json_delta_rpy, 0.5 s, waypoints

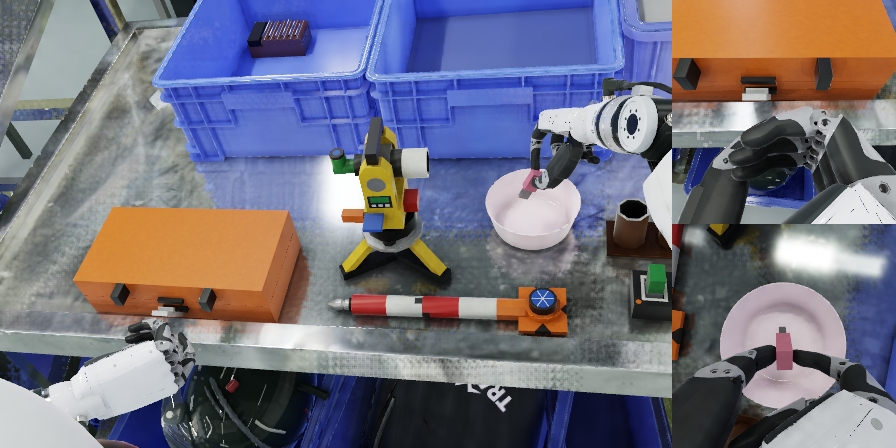R 638 -237 83, -4 41 -91, 100 10 0, 10, tips 14 107 190, 12 149 198, -3 112 149, -21 118 147, -39 122 154. L 443 206 49, 76 -6 -65, -10 -100 -1, 16, tips 74 113 179, 67 157 184, 66 116 142, 83 113 134, 100 129 128. Camera 3 -176 721, 66 21 -72, 10 -98 -19

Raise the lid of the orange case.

{"right": {"position": {"x": -0.5, "y": 0.6, "z": 0.0}, "rotation": {"roll": 0.0, "pitch": 0.0, "yaw": 0.1}, "grip": 0.00, "index": {"index_x": 0.0, "index_y": -0.1, "index_z": 0.0}}, "left": {"position": {"x": 24.8, "y": -39.0, "z": -3.0}, "rotation": {"roll": -0.4, "pitch": 2.0, "yaw": -1.0}, "grip": 0.00, "thumb": {"thumb_x": -0.1, "thumb_y": 7.3, "thumb_z": -2.7}, "index": {"index_x": -0.7, "index_y": -7.6, "index_z": -3.0}}}
